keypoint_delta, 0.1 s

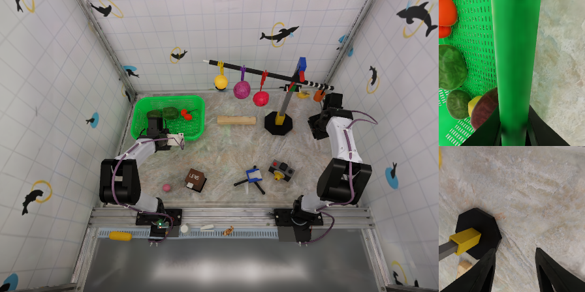R 397 778 521, 11 91 41, 28 36 -89, 37. L -293 869 548, -1 82 58, 2 58 -82, 13. Camera 945, -3 87 50, 100 4 0

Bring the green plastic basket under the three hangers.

R500500500501501496499498504 L498484502497480530496492506
